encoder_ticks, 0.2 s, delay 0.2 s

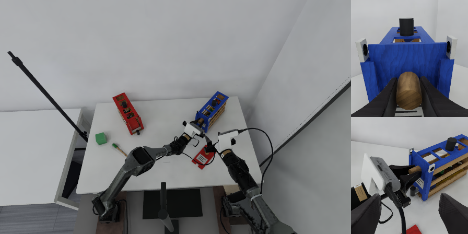R joints 17 44 -27 -3 12 4, 264 -219 234, 88 24 -42, 26 -97 0, 60. L joints -53 138 -88 -13 -46 7, 431 -187 111, 75 -67 -2, -67 -75 -1, 22. Camera -150 -37 1032, 56 -1 -83, -4 -100 -2
2240,2552,1737,2011,2183,2092,60,1448,3624,1042,1903,1523,2124,22

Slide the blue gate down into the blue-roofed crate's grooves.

2240,2552,1737,2011,2183,2092,60,1446,3625,1054,1900,1535,2121,0
